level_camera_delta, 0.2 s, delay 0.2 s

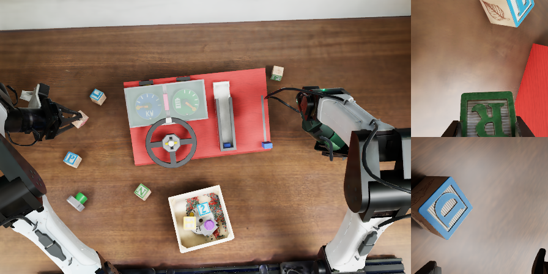R 389 830 268, 71 67 -20, 58 -73 -36, 54. L -342 827 363, 61 73 32, 64 -68 35, 30. Camera 895, 1 93 36, 100 -1 0

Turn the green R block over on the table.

R502487504477475526501 L488499501538526507470
